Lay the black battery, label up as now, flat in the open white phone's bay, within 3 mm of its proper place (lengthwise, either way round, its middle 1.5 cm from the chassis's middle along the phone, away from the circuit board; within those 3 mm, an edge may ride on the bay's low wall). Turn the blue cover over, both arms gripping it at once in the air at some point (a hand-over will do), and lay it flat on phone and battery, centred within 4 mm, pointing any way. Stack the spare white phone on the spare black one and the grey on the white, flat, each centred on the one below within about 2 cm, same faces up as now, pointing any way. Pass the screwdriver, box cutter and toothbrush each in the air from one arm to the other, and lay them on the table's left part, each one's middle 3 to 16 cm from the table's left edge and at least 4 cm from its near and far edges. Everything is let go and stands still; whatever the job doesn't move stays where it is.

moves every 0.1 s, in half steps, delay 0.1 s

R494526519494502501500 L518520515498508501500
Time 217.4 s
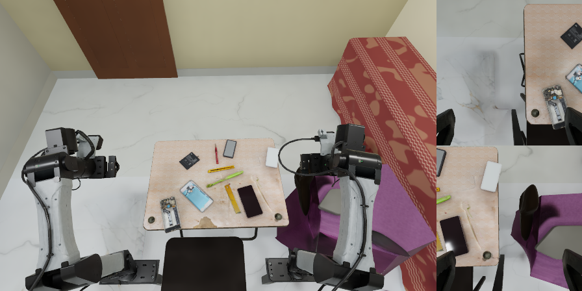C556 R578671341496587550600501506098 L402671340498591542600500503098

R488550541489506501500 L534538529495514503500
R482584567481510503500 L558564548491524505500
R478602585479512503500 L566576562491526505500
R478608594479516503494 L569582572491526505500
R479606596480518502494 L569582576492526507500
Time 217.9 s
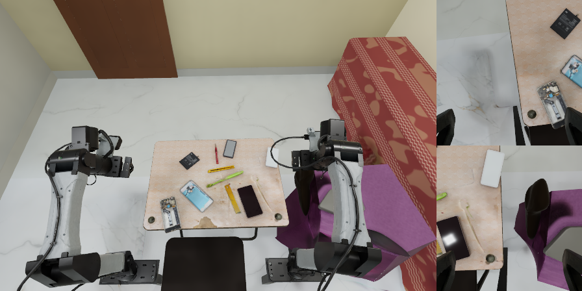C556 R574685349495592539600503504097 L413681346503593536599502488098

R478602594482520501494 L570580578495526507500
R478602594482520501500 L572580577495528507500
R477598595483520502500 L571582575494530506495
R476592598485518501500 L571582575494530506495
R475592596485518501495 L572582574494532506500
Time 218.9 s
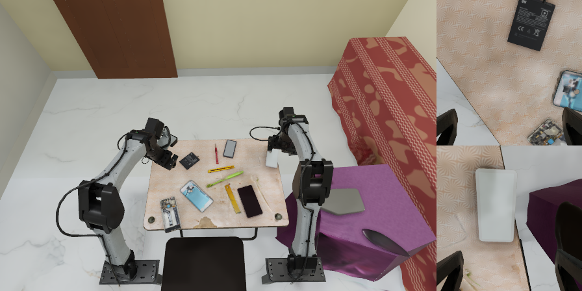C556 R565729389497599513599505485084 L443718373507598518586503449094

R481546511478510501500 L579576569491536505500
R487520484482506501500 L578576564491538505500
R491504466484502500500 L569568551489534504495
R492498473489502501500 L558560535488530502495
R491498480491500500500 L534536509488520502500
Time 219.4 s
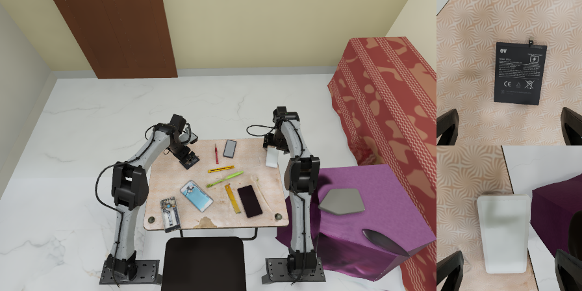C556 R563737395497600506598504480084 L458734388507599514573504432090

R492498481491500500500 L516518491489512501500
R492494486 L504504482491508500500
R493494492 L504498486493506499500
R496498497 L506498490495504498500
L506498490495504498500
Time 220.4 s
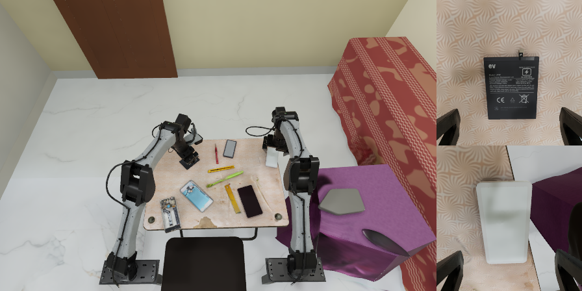C556 R562737392497600502598503479084 L461736389508599510568502426089

L500506500
L498504501
hold
hold
hold
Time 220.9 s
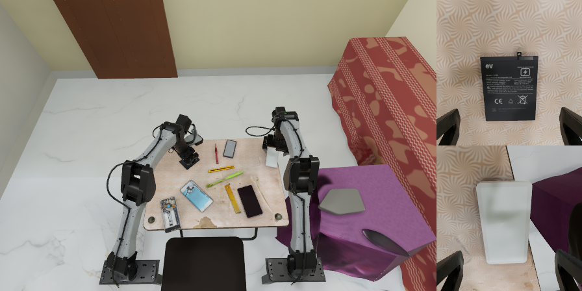C556 R562737392497600502598503479084 L461737388508599508568501426089

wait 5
R497522504 L502518504
R496544505 L506540506
R495556503 L506550503
R496556500498502501500 L504558500
R495542503 L504552498
R496534502 L504540498
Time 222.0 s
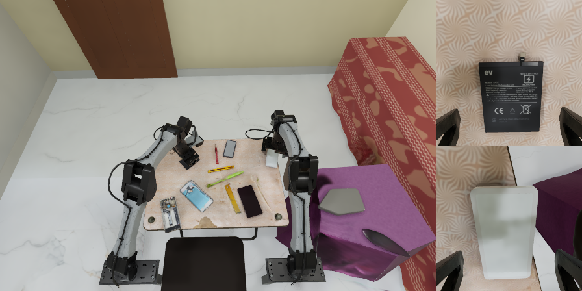C556 R562743393497600502598503479084 L462742389508599509567501426089

R496528500 L504532498
R497528495 L503532496
R497528495 L502534495
R497528495 L501536493
R497522495 L501532493
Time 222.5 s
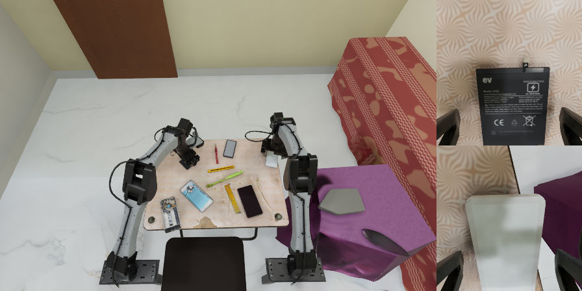C556 R562747394497600503598504479084 L462745390508599510567502426089

R498520492 L502526492
R497516490 L501522493
R497514490 L501518493
R497512490 L500518491
R497512490 L500518491
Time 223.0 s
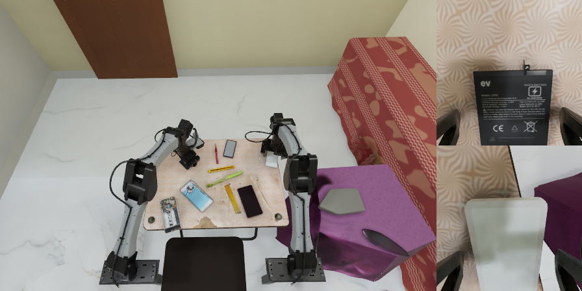C556 R562748394497600504598504479084 L462746390508599510567502426089

R497512490 L500516491
R498510492 L502510495
R500506496 L500508496
R500506496 L501508497
R500504496497500499460 L501504497498500501462
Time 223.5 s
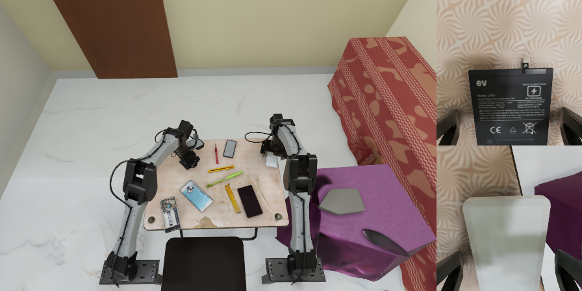C556 R562748394497600503598504479084 L462747390508599509567501426089

R500502496497500499460 L501502497498500501462
R502502495499500498479 L498502496498500501480
R503502496499500498488 L496502497499500503490
R502474495499500498488 L496474497499500503490
R502448495497500499488 L496446497499498503490
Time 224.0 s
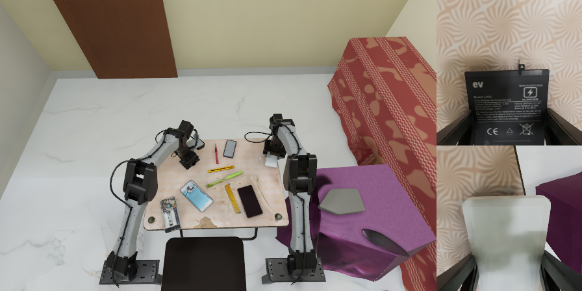C556 R561748394496600504598505479057 L463747389508599509567501426062

R496420475499494498490 L492416477498490501490
R490394460502488499490 L489392463503480501490
R480410422502478499490 L477406424503462501490
R470414400509468500490 L471410397507446501490
R467430393514460501490 L470424391512434498490
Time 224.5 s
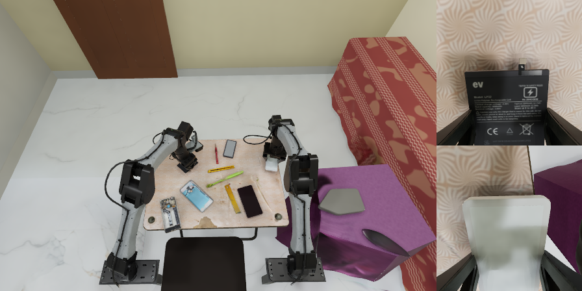C556 R559744383497600495598503483057 L461742379505600502574498432062

R464446408522458502490 L475438404519428497490
R464462422524456503490 L475454413521424497490
R464470422524456503490 L475460413520422498490
R463472420524456503490 L474462411520422498490
R463470420523456505490 L474462410519422497490
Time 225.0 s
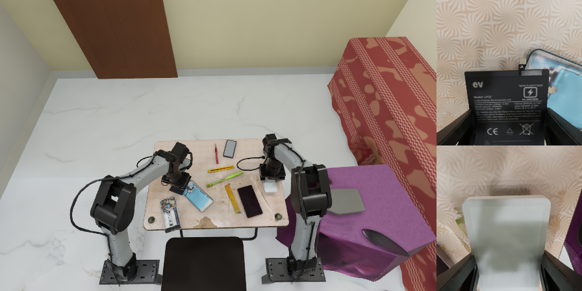C556 R552742354497600492600503507057 L455739351501600502594500465062

R467470436523462505490 L470464407519420497490
R472472449521468505490 L468468404517420498490
R481474483518478504490 L469478405515420499490
R491474505516486505490 L469486405513422500490
R497472520515492503490 L474508436512438500490
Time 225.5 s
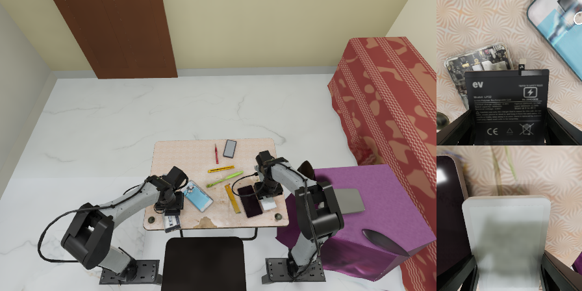C556 R547742338497600495596504527057 L451738327498600505600501506062

R499472519515496503490 L480526468512452500490
R500472513513496502490 L486520499512468500490
R500472513513496502490 L493502513513480500490
R501474511510498501490 L498488522513488500490
R502484508507498501490 L496486518512492500490
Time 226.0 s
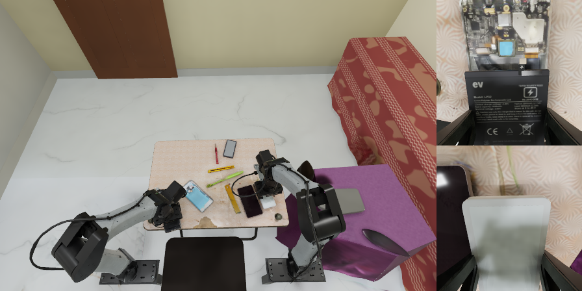C556 R546740339495600500596504529057 L449743319498600506596501528062

R503494505 L493488513508494502490
L492488511506496503490
L493488508506496503490
L495488507505498502490
L498490505
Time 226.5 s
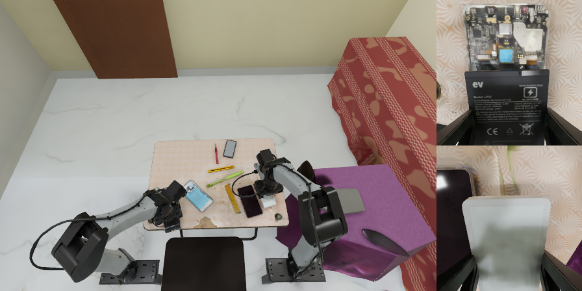C556 R547739340495600502595504530057 L448743321496600509595501530062

L499490503
L501494502
L501496502
hold
L502498504
